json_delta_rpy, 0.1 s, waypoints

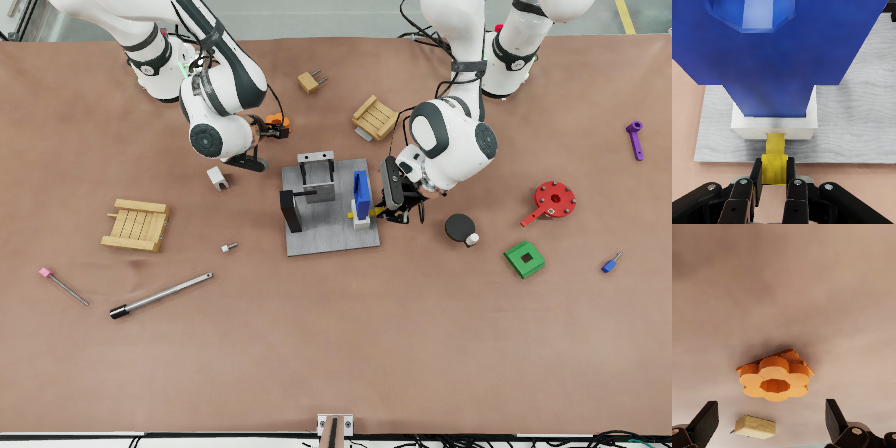R 201 -182 60, -63 17 -76, -27 -96 0, 88. L 466 133 47, 5 -49 -87, -99 -11 1, 22. Camera 827 30 932, -34 -2 -94, 0 100 -2

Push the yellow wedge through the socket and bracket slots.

{"right": {"position": {"x": 0.0, "y": 0.5, "z": 0.1}, "rotation": {"roll": 0.0, "pitch": -0.2, "yaw": -0.1}, "grip": 1.00}, "left": {"position": {"x": 1.8, "y": -15.0, "z": 0.8}, "rotation": {"roll": 0.1, "pitch": -0.2, "yaw": -0.1}, "grip": 0.00}}
